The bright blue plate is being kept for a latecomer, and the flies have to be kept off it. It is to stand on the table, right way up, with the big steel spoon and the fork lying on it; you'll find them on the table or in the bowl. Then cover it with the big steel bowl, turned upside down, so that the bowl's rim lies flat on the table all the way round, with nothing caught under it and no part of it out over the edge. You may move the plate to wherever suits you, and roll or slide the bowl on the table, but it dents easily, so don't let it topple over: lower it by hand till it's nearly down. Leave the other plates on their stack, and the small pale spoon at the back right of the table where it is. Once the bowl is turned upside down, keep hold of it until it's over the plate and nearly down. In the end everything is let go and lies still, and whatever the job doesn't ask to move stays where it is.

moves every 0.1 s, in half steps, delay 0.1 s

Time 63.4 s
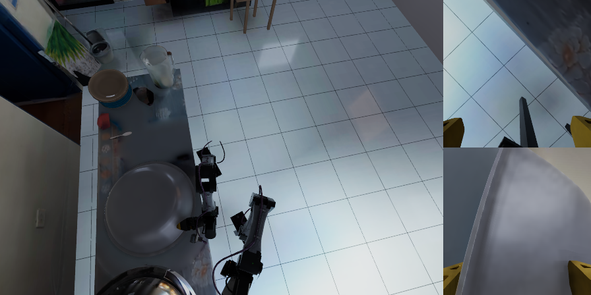C567 R439810264404518481484402488072 L509773207479591465414500552077

R510526491494498463506
R513528495492498456511
R516526498490500451507
R522524500486500449509
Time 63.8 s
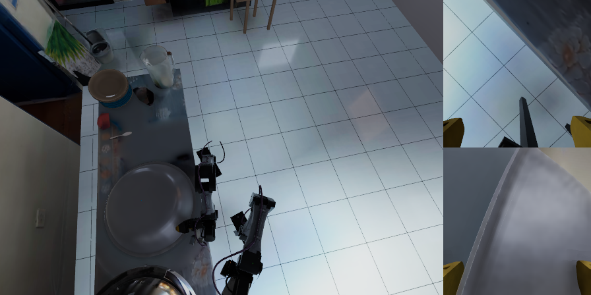C567 R439812262406529482474405481085 L509773207479591465414500552077

R529522499485502446506
R547520502484500455500
R564520502484500465500
R575514502481498473500
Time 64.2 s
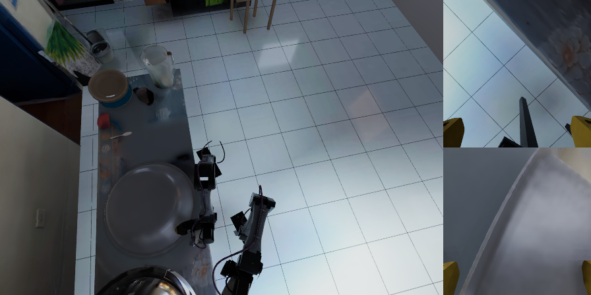C567 R440813261411543482461410478093 L509773207479591465414500552077

R586508501482496475500
R572476499482488475500
R554442500485484474500
R538418503486478471500
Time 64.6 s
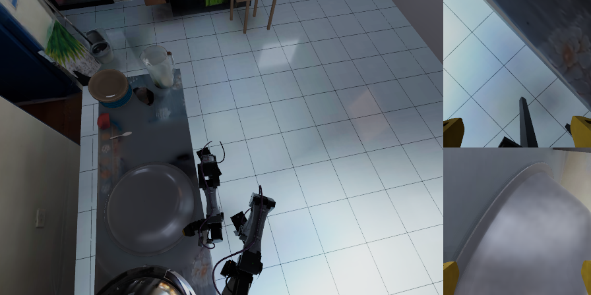C567 R451811259415547475459412474093 L509773207479591465414500552077

R533418505491472468500
R529466510496480472500
R524514514502488475500
R519548516503496477500
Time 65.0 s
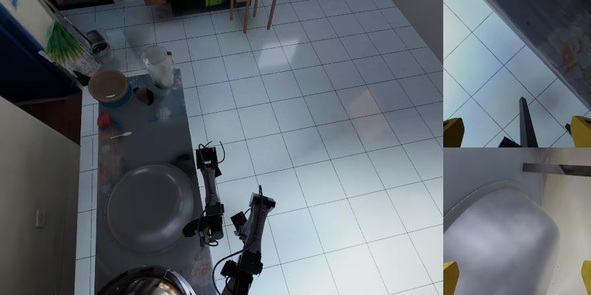C567 R454792257421549463459413473093 L509773207479591465414500552077

R517552516500500478500
R516548513494502478500
R516548513494502478500
R515542511491504479500
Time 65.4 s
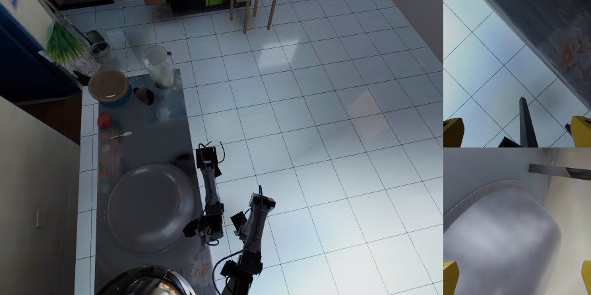C567 R454794258423552463459415467093 L509773207479591465414500552077

R512526503488506482500
R510512497485506485500
R506504496487506490500
R503502497490506494500
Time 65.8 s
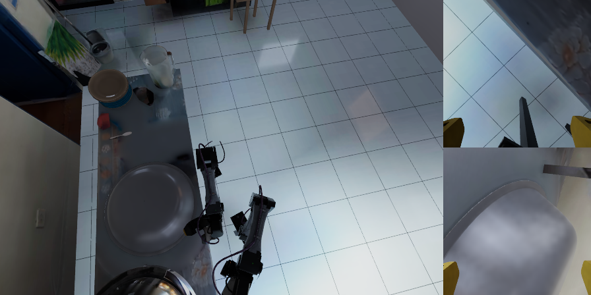C567 R456798260426557464453418467093 L509773207479591465414500552077

R500496494491504496500
R500494496494502500500
R500494496
R500494496
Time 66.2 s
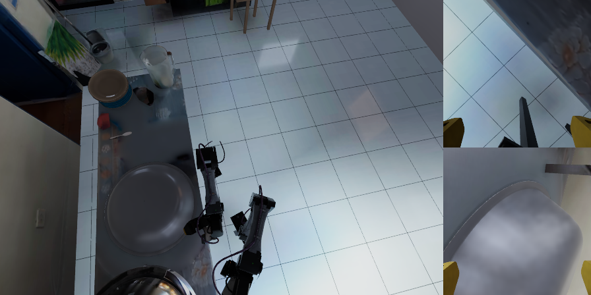C567 R456799259427557463450418471093 L509773207479591465414500552077

R499496497
R498496499
R498496499
R497496501
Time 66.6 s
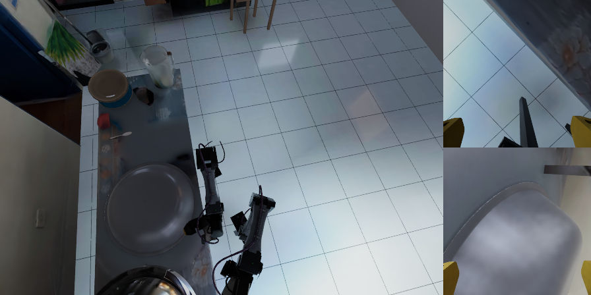C567 R456799259427557463450418472093 L509773207479591465414500552077

hold
hold
hold
hold
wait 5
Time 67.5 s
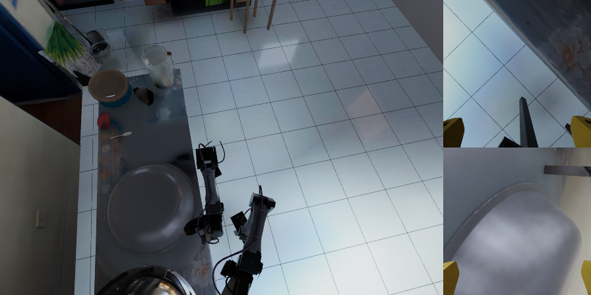C567 R456799259427557463450418472093 L509773207479591465414500552077

hold
hold
hold
hold
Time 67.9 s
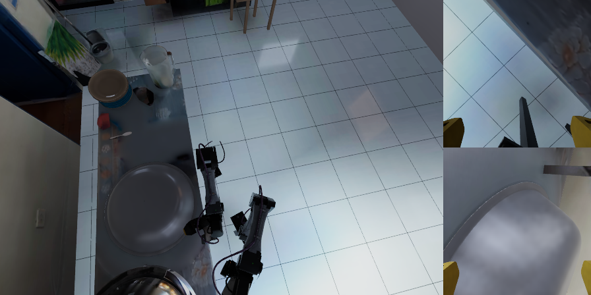C567 R456799259427557463451418472093 L509773207479591465414500552077

done
